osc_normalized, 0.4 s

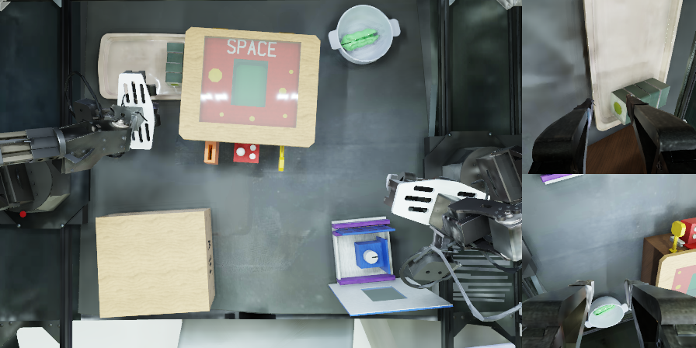R -7 -236 252, 26 20 -94, 14 96 24, 28. L 182 224 57, 50 -1 -87, 87 -1 50, 31. Camera -10 6 886, 3 -2 -100, -1 -100 2

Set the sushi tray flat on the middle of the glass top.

[0.002, 0.001, 0.001, 0.000, 0.000, 0.000, 0.14, 0.000, 0.000, 0.000, 0.000, 0.000, 0.000, 0.07]
